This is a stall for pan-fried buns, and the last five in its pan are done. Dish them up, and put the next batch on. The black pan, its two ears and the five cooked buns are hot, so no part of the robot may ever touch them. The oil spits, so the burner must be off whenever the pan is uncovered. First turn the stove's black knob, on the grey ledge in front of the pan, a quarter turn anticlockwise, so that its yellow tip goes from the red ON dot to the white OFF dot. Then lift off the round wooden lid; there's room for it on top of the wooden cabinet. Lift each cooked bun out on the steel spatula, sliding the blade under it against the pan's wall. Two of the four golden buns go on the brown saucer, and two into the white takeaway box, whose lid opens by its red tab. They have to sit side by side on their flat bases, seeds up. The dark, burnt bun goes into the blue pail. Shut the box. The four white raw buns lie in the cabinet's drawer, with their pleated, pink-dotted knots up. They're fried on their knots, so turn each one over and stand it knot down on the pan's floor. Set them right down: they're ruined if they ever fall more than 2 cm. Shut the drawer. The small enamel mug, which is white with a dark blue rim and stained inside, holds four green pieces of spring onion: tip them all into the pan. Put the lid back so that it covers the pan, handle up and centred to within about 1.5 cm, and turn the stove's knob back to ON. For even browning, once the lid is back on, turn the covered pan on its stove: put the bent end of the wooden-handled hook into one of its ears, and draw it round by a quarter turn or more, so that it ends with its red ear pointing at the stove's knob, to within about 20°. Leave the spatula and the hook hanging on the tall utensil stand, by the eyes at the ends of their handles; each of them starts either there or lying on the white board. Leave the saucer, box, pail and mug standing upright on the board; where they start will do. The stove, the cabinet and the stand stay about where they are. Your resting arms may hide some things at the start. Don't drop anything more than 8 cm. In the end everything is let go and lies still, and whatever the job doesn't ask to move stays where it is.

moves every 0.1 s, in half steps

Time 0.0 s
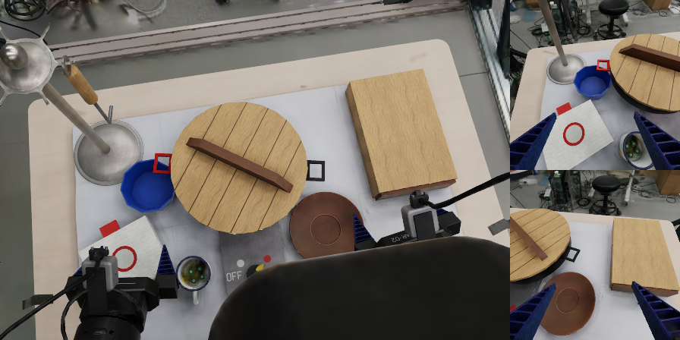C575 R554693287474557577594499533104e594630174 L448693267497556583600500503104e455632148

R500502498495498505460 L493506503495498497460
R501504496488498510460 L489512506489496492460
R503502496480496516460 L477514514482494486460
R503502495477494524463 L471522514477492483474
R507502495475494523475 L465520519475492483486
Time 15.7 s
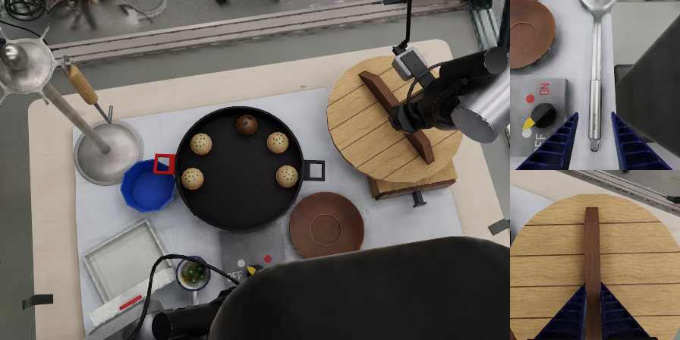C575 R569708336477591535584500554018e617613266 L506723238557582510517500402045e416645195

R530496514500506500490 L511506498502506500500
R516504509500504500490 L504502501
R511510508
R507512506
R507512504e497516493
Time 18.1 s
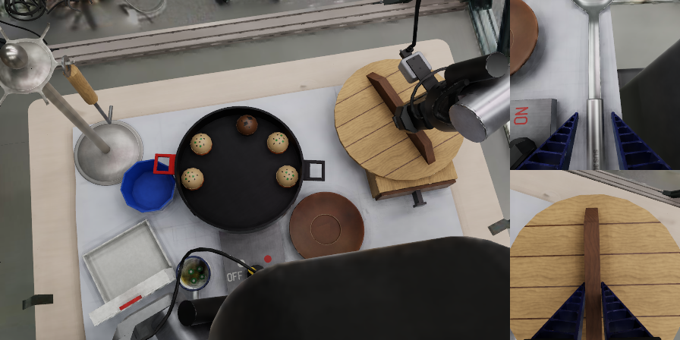C575 R573718340478591537586500550031e614619266 L514736239560580508514500401045e424651200

R502504498500500500522 L506508499500500500460
R503502496 L502502498500500500460
R503482496 L500500498500500500468
R503460496 L498500498500500500479
R506446481500504498496 L498500498500500500479
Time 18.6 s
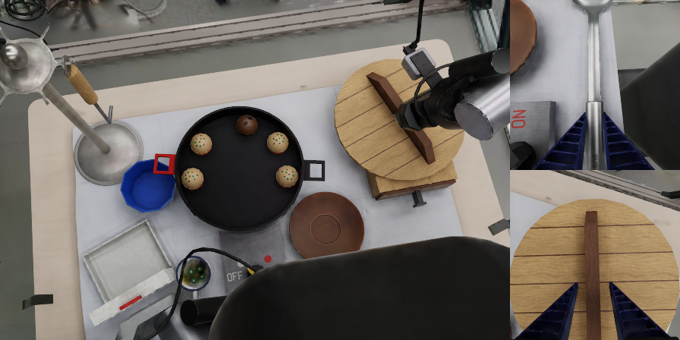C575 R574713339479590537587500549043e616617265 L515736239560580508514500401022e424652200

R510442463 L498500498500500500479
R507468467498502500500
R511490457500506498500 L496492499
R517500436500510498500 L494482501
R520502424500508498500 L497476504
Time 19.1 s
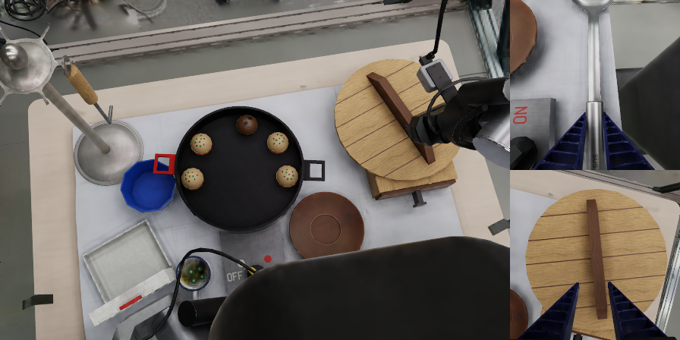C575 R577706328482590540590499543041e624609258 L514734239560580508514499401022e423651200

R517506428502508498500 L494462511
R515510426502510500500 L487452512
R513514427500510500500 L487450514502498500490
R512520431500510500500e518508453 L479452522501496504490
R512528431502512502500e515518446 L472450529499496506490
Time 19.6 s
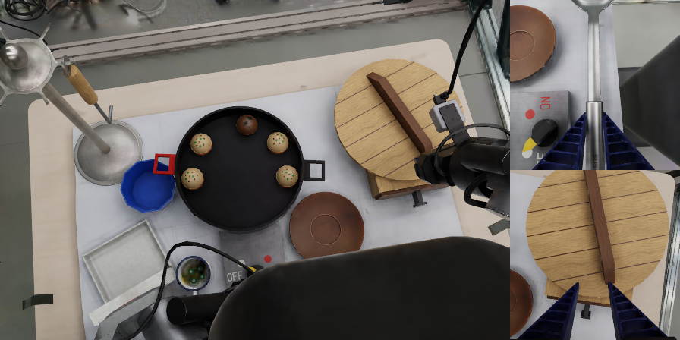C575 R581709312486589544594498534041e629608247 L509724241557582508515499401022e418648201

R512532431502514502500 L471452533499496504490
R509534435502512502500 L468452538501494506490
R507536436502512502500 L459454541500492510490
R507540434501514504500 L458452546500492508490
R505526458502508502500 L476470530
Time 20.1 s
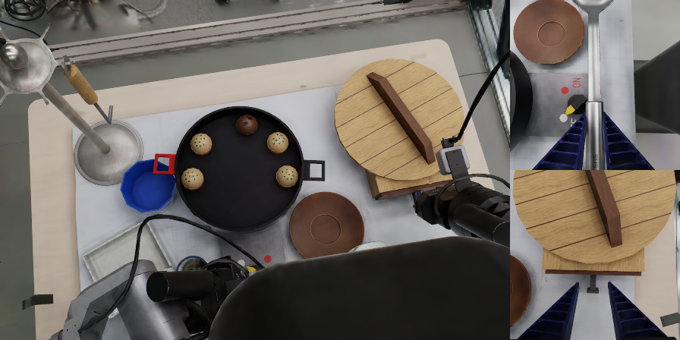C575 R583717298489587548597499524041e631613235 L500714250551585510521498402022e413644206

R504518470500506502500 L473470531501496506490
R502514478502506502500 L465462534498494510490
R504518468500506502500 L457454550502494511490e488486528
R502512478 L475470532501496504490e495494513
R502504490 L473472531501496506490
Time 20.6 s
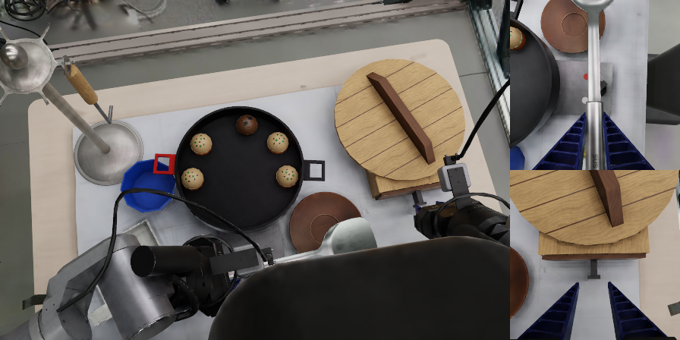C575 R584721292490587549598500520041e631615230 L492706257545589510525498403022e411641211

L460466535498496510490
L453458550502496511490
L471474533503496507490
L471478531501498506490
L458472536498500510490
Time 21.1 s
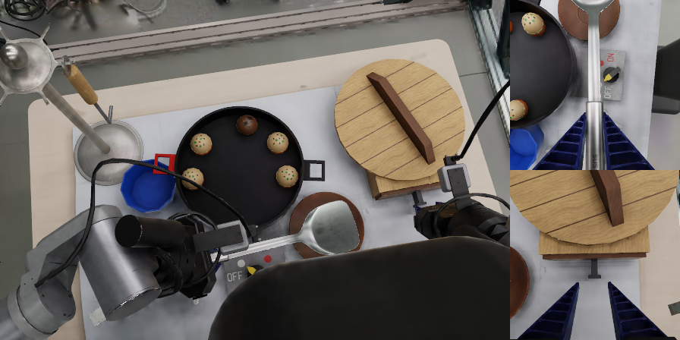C575 R584721292490587549598501520041e631615230 L482699265537592509528499404022e408637218

L444466554500498512490
L445472550500498512490
L443476550499500514490
L443476550497500514490
L442478551499502514490
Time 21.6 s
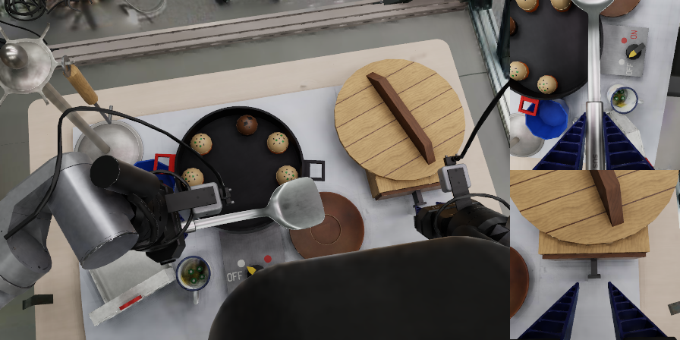C575 R584721292490587549598501520041e631615230 L468693276526596507527500404022e406630227

L441482549499502514490
L441484547497504514490
L463488533498502508490
L465488532498500508490
L461490531498502510490
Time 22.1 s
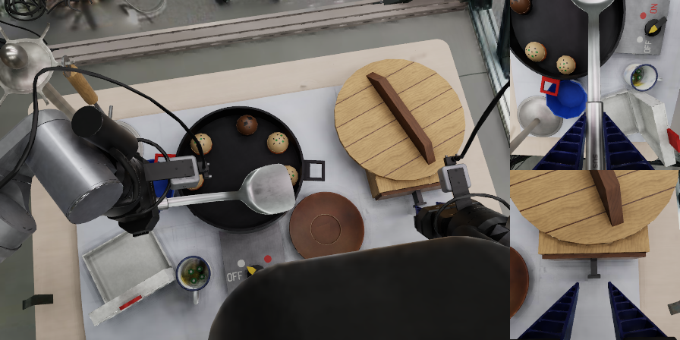C575 R584721292490587549598500520041e631615230 L457690285517598504524500403022e405625234

L458488534498502510490e494466527
L466492526496502507490e493466523
L470492525498502508490
L485496511
L488496508
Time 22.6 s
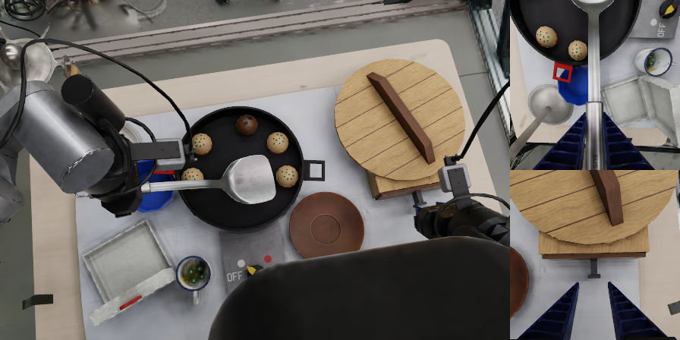C575 R584721292490587549598500520041e631615230 L450688290512599502522500403022e405619238

L488496510500502502490
L485496513e496478511
L489496512499500504490e496478511
L486496509
L490496508
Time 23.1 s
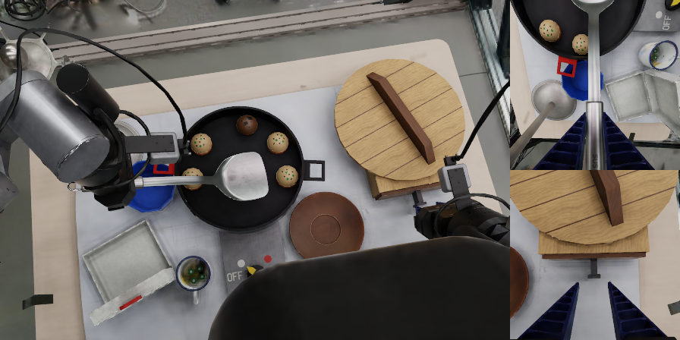C575 R584721292490587549598500520041e631615230 L447688293509600502522500402022e405616240

L490498508500502502490
L490496508
L497498505
Le497490504
Le497490504
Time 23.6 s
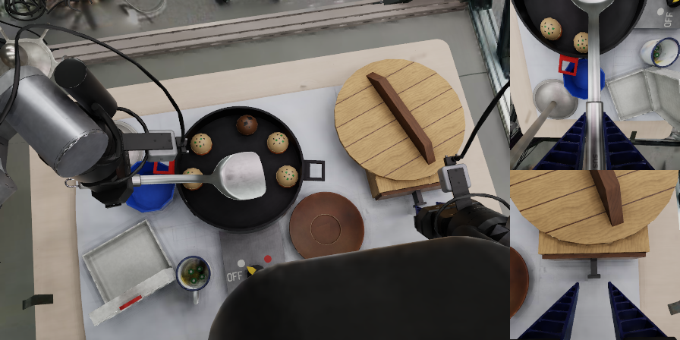C575 R584721292490587549598500520041e631615230 L446688294509600501521500402022e405616241

hold
hold
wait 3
R499512506 L510524500497498504490
R498522512 L520550502495498505490
R494538521 L531552500
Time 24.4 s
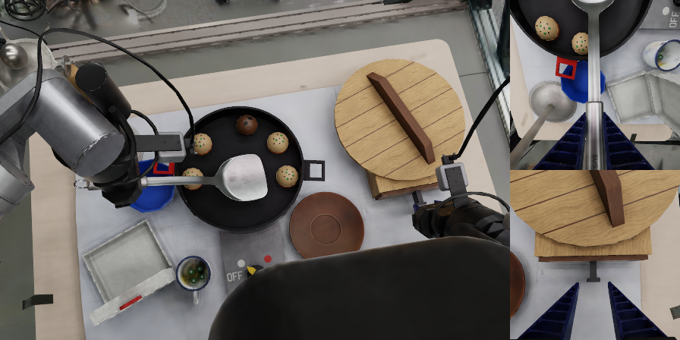C575 R584723294490587549598500520041e630618231 L448693294506600500522498402022e408618243

R492552529 L526542503
R495544525 L531526506
R498532518 L538516506
R498516510500502500460 L545506509
R498508502500500500460 L545502509
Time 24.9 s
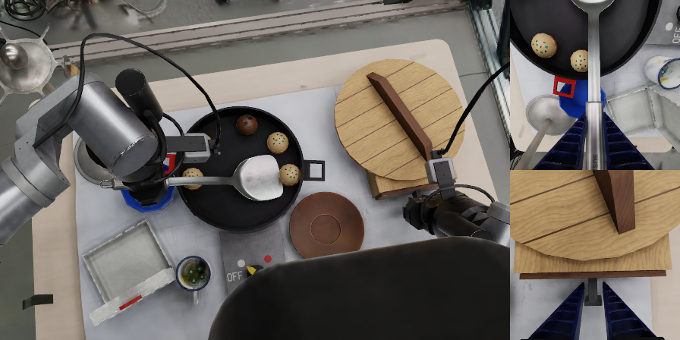C575 R583731298490587549598500520023e626625233 L457698296506600499522498403022e414622247

R498502500500500500474 L541500517
R498502502500500500481 L534500523
R498502502500500500481 L515504526501500494490
R498502500500500500481 L497508524502500488490
R500502488 L474492509504498480490
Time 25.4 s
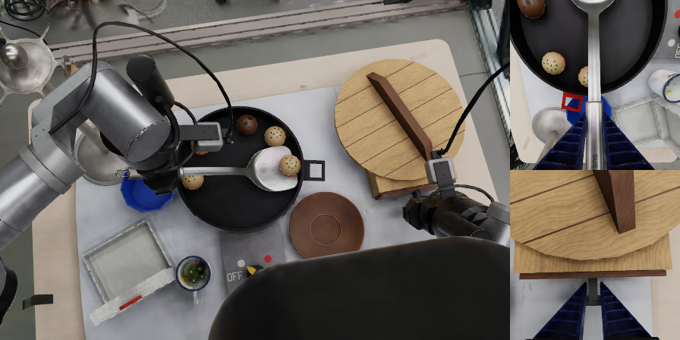C575 R583731298490587549598500519020e626625232 L461699301513599500521497402022e417623249

R502502478 L462472496507498477490
R508502453 L483462474505494485490
R511502435 L517462457502492492490
R512502433 L542476445501494496490
R511502439 L544490444500492500490
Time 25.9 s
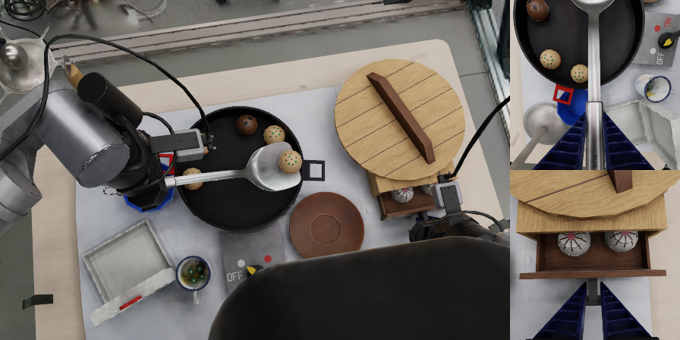C575 R585731286490587549598500520020e628622224 L461692292521598504529498404022e408621241

R508502453 L541496451500494502490
R508502451e501492455 L541496451500494502490
R509502445e500492449 L548496447500494502490
R508502453 L543496450500496500490
R508502449 L524498474
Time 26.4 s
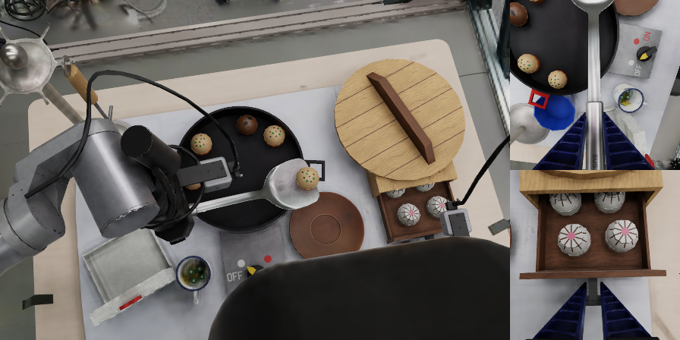C575 R588731275490587549598500520020e629620214 L470691281519598505536498407022e408624239

R511502437 L508500491
R510502443 L504500499
R506502458 L505500497
R502502480500500500521 L504500499
R500502492500500500521 Le499492506
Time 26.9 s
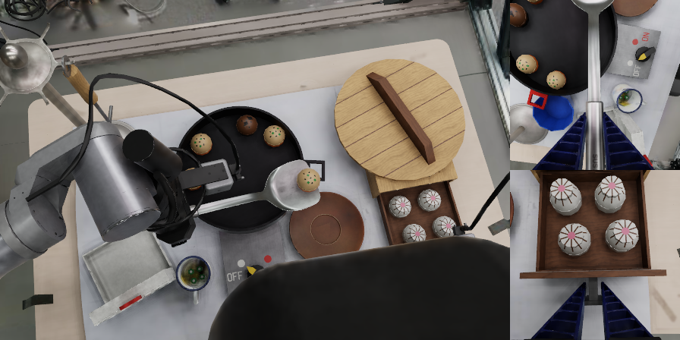C575 R589731265490587549598500520030e628617206 L471691281519598505536498407022e408624239

R498502498500500500517 Le497490505
hold
R500478498
R501454496
R496438507496498501513
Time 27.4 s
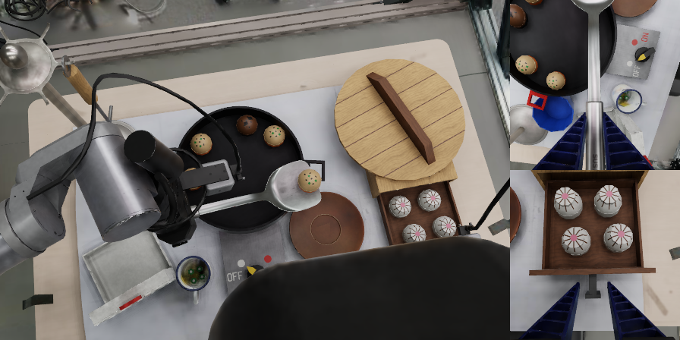C575 R590725265491587548598500520042e630612207 L471691281519598505535498407022e408623240

R492434517492494500513
R491442523494492499508
R487458532490488498500
R488472536487488495500
R491474545491488496500e505480566
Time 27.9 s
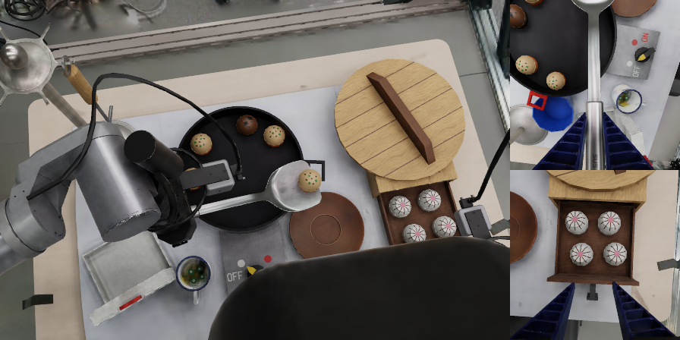C575 R588714271489592539596499528052e635601223 L471691281519598505535498406022e408623240

R490480531490490498500
R494484527492492498500
R494486521494494499500
R497490516496494497500
R497492514496496497500
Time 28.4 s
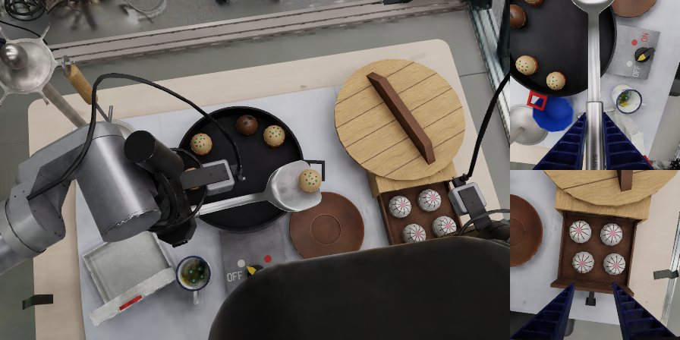C575 R587711276489594532594500533052e635598232 L471691281519598505535498406022e408623240

R496494511496496499500
R498494512
R500494510496496499500
R498494510
R500496510
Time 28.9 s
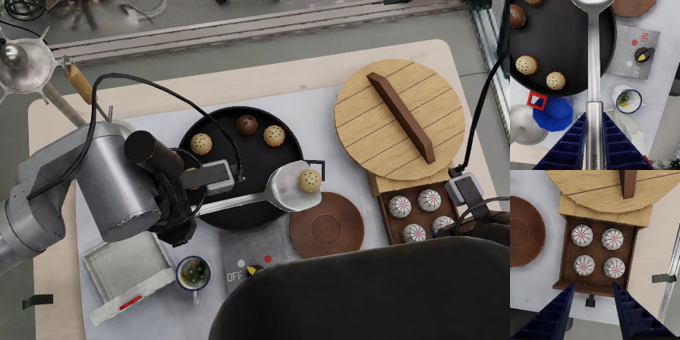C575 R586709279488595529593500536052e635597235 L471691281519598505535498406022e408623240

hold
hold
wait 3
L511498486500498500490
L522496472500494502490
L536498452498492502490
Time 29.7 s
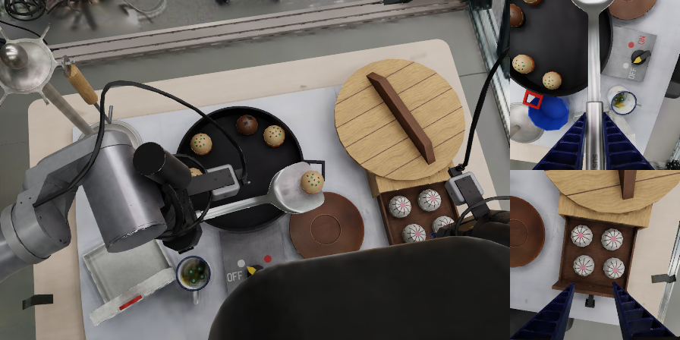C575 R586709279489595529593500536052e635597235 L474690277518598506539498408022e409624240

L544498444498492502490
L539498449500494502490
L541496451500494502490
L544496446500492502490e522506523
L541496451500494500490e519496526
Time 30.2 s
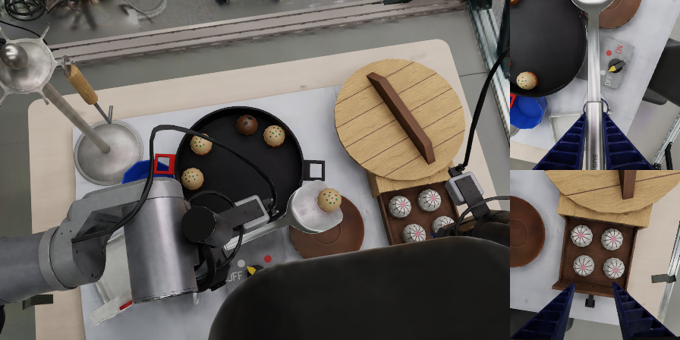C575 R586709279489595529593500536052e635597235 L484690264516598507547498412022e414628243

L536502454500494502490
L541506449499492504490
L533506458
L519532479497500504490e518494522
L507560493494498507490e516492522
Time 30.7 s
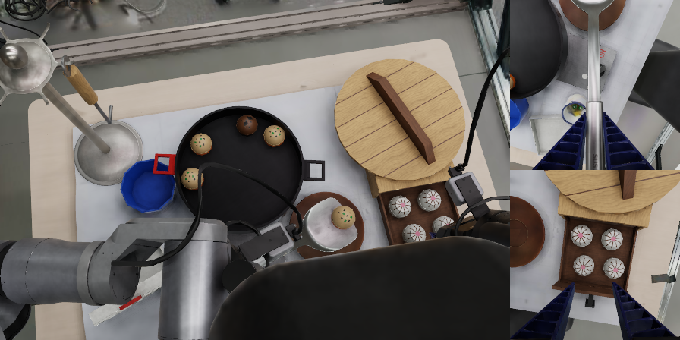C575 R586709279489595529593500536052e635597235 L492694255514599506551498414022e422630248

L498548498496498509490
L509514506493498515490
L520492514490500520490
L528480522487500524490e587462575
L528474524487498526490e589446573
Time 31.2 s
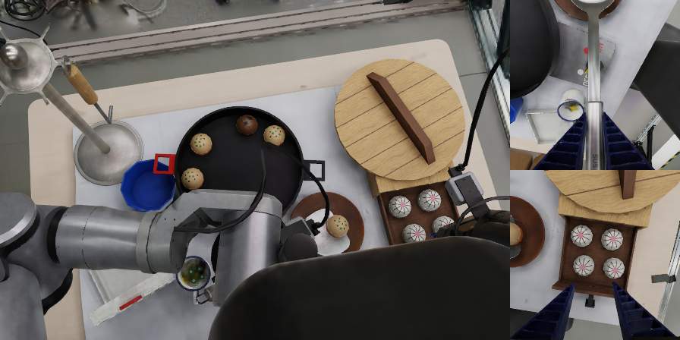C575 R586709279489595529593500536052e635597235 L496695256497600495552497415022e435627259

L523472527491500523490
L518476520492500519490
L513480515493500515490e549460530
L510482510496500511490e537452528
L491484504498500510490
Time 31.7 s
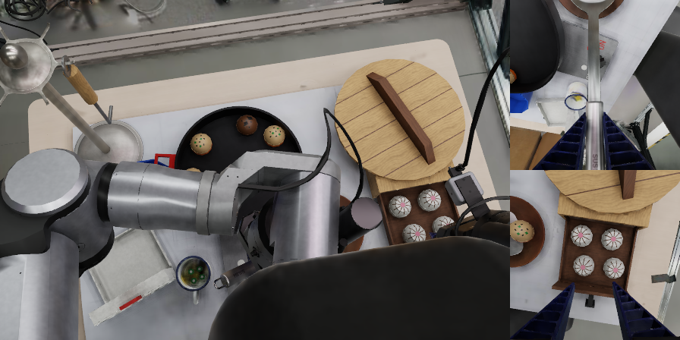C575 R586709279489595529593500536052e635597235 L499689259484598489552499414022e448617268

L479484492496500507490
L465466483503498495490e454456507
L459446479512500482490e418436504
L452458486517502477490
L456480487516502473490
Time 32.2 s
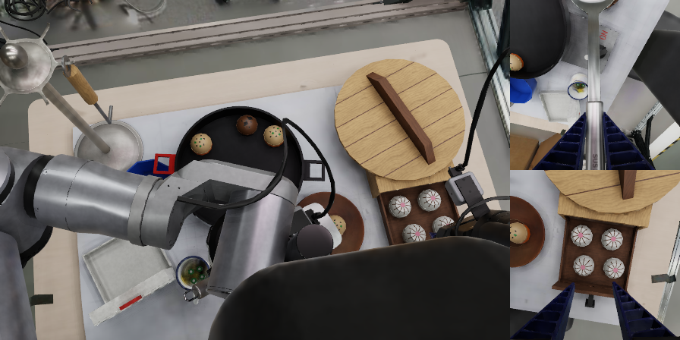C575 R586709279489595529593500536052e635597235 L490681256495600496553499415022e434607266

L447498508510498480490e399472457
L443506527506496489490e415470456
L448508534505494495490
L450510533503496496490
L449510541503496496490
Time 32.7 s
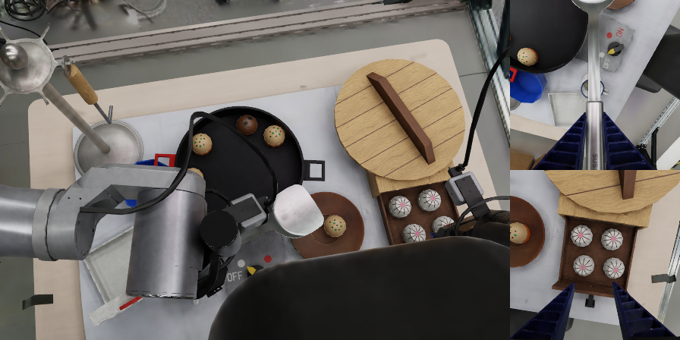C575 R586709279489595529593500536052e635597235 L477682262504600501554498416022e414602256

L443512550503492496490
L443512550503492496490
L441512549503492496490
L441512547503492496490
L444514546502490498490
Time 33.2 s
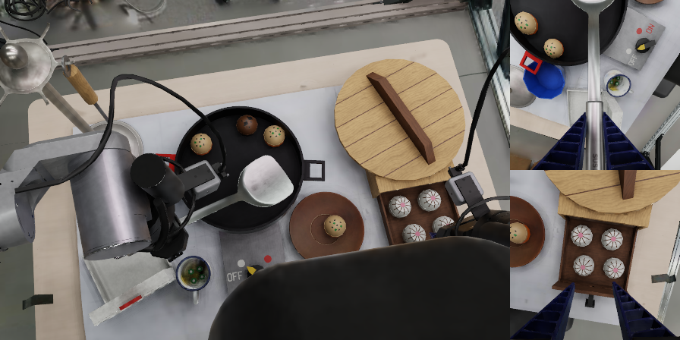C575 R586709279489595529593500536052e635597235 L463685274508600504558498419022e404599246

L451512541502492498490
L458510536502494498490
L463510529e489508483
L478506518e494510489
L489512512498496502490
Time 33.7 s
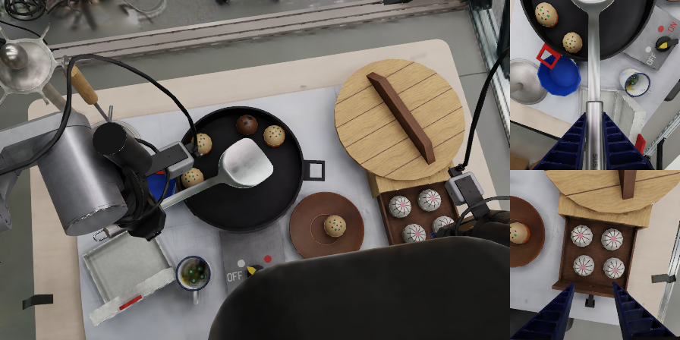C575 R586709279489595529593500536052e635597235 L456688281509599505561499421022e401599243

L498518512
L502520509497500504490
L501518504
L501514506
L499514506497498504490
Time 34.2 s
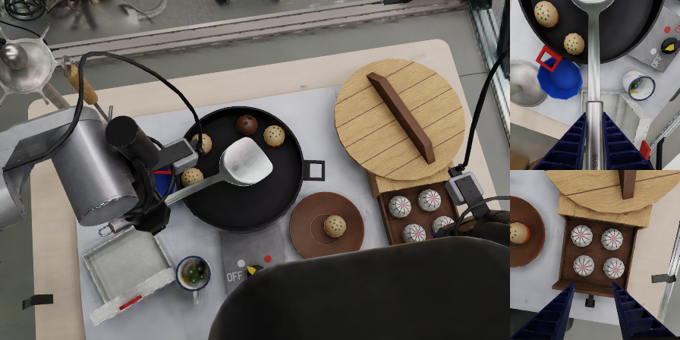C575 R586709279489595529593500536052e635597235 L456691283507600504561499421022e404602245

L499514504
L499512506
L497508505
L500506502
L498504500
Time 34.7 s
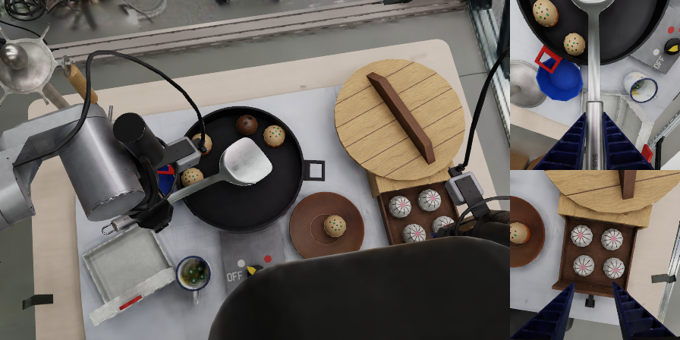C575 R586709279489595529593500536052e635597235 L456693284506600503562499421022e405604247

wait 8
L507514506
L512528511
L521526515
L525518519
L532508525
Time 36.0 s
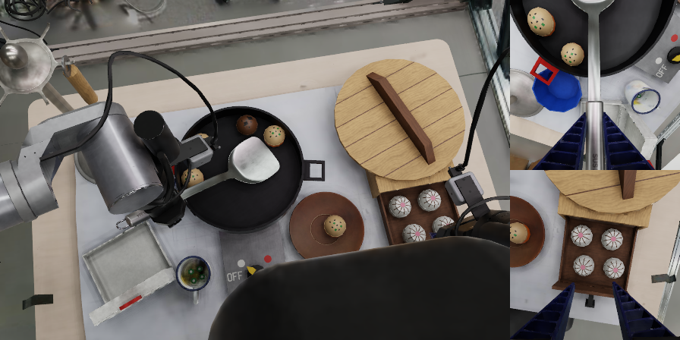C575 R586709279489595529593500536052e635597235 L461698287506600502561498421022e409608250

L533502529
L533500527500500498490
L532498525
L507502507509500487490
L486502491517500479490
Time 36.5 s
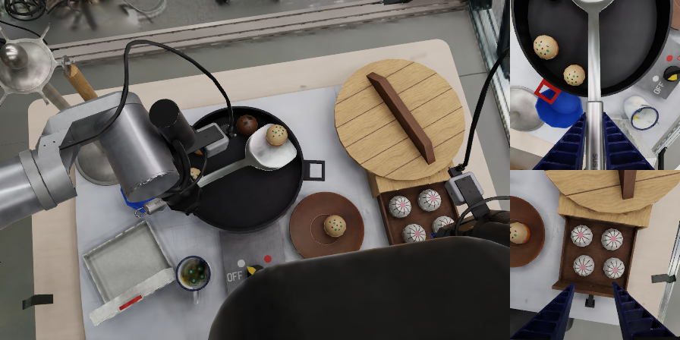C575 R586709279489595529593500536052e635597235 L466699292512599507561498421022e412609252

L470478467514500482490
L484446460509502486490
L510456453506504493490
L530482441502506500490e491508484
L536494446498508500490e501520494
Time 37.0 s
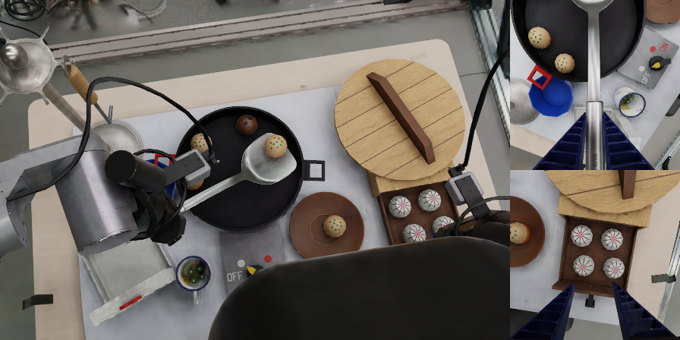C575 R586709279489595529593500536052e635597235 L466693280518598511559498419022e402605241

L535494448498506500490
L530494451500504502490
L534496446498508500490
L519496469
L513496474
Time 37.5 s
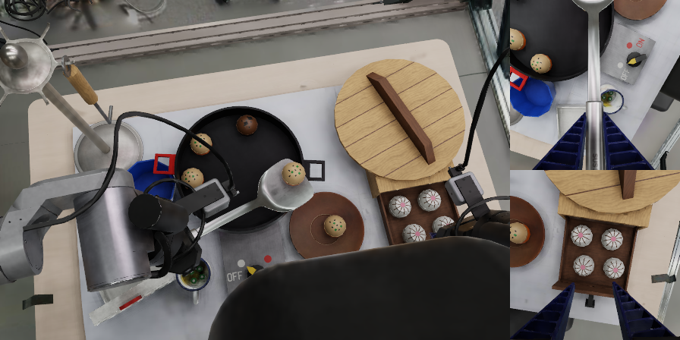C575 R586709279489595529593500536052e635597235 L472692270518598510557498418022e402608241

L512496474500502502490
L512496470
L511496478
L509496484
L508498483500504500490
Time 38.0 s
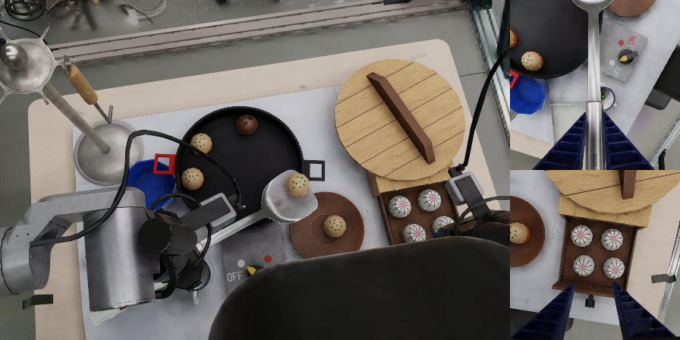C575 R586709279489595529593500536052e635597235 L474691265517598510556498417022e403609241

L507498485
L507498485
L507498487
L507498487
L504498493
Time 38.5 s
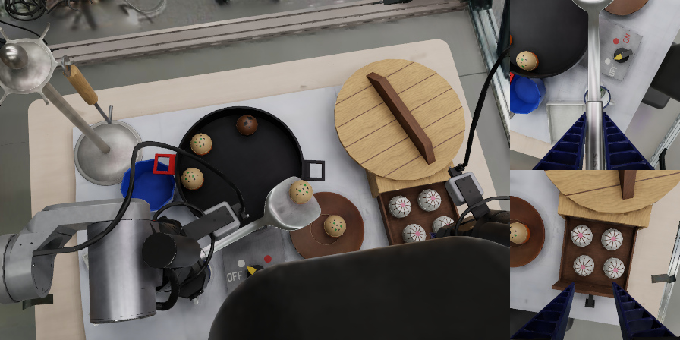C575 R586709279489595529593500536052e635597235 L475691262517598509555499416022e403610242

L503498496
hold
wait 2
L508498471497508504490
L515498446497516505490
L518516444497516505490
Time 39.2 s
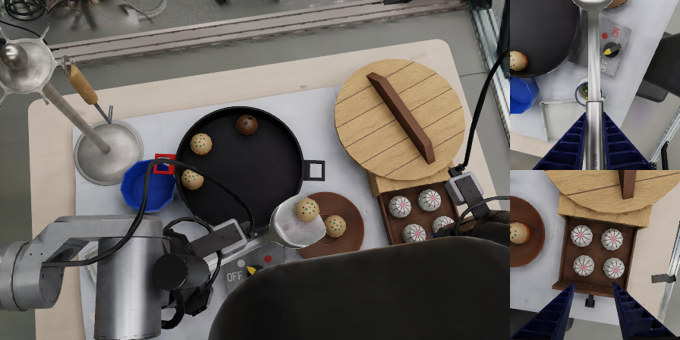C575 R586709279489595529593500536052e635597235 L477692255515599507549499413022e406612244

L511532455496512507490
L511538476491506513490
L513536497491502516490
L519508516492500521490
L525482515489500524490
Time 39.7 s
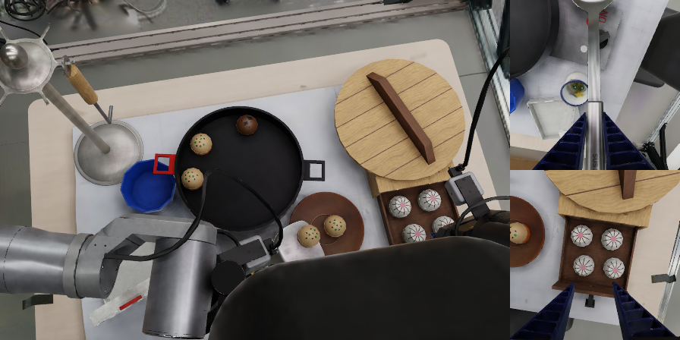C575 R586709279489595529593500536052e635597235 L480697251501600498545498411022e418619252

L530470524491500525490
L528470524491498525490
L523474519492498519490e571460553
L519478518495500513490e556448546
L503480515498500512490
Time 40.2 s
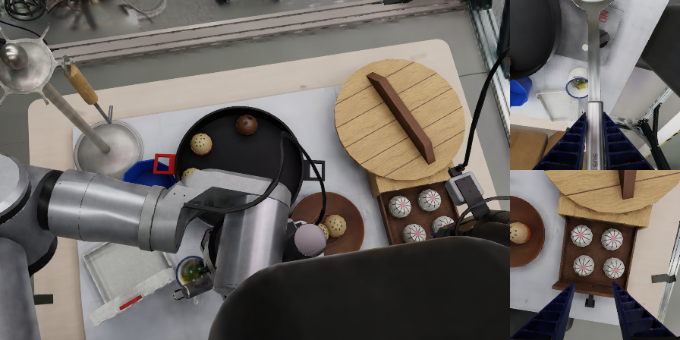C575 R586709279489595529593500536052e635597235 L486690254484598490545498411022e435613265

L497482504498498510490
L484474497499498506490e503456515
L477466491e487440512
L461460490508502491490
L457456481513502478490
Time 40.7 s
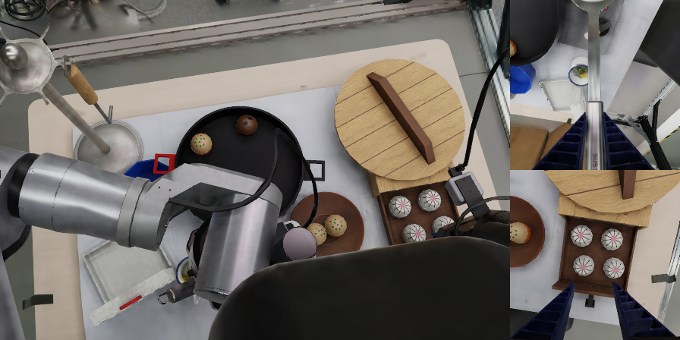C575 R586709279489595529593500536052e635597235 L480683253486599492546499411022e431604266

L466476487514496472490
L478498496513492474490e409480445
L501516523509482484490e457498469
L521524545508472491490
L519518537505480495490
